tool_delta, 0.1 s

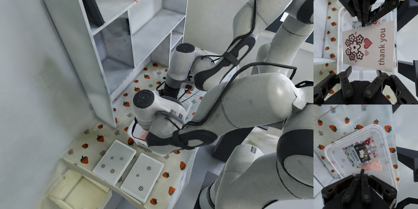R 45 799 580, -17 98 -10, 67 4 -74, 0. L -26 809 453, 6 97 22, 88 6 -48, 85. Camera 989, 0 80 60, 100 0 0

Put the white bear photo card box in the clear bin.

R476500501502496501501 L503503502502500497501
